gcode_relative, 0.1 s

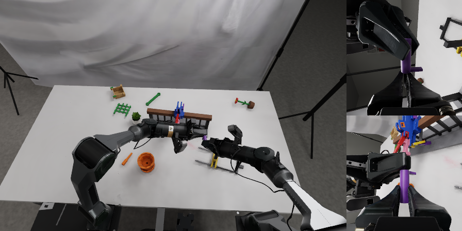R 253 -97 220, 44 75 -49, 6 -57 -82, 13. L 299 -84 222, 10 -96 -25, -1 25 -97, 6. Camera -98 10 910, 57 4 -82, 6 -100 0

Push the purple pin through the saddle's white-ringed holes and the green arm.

T1 G91 G1 X-0.4 Y0.5 Z-0.8 A0.0 B0.0 C0.0 S0.0
T2 G91 G1 X-0.2 Y-0.6 Z0.6 A0.0 B0.0 C0.0 S19.1
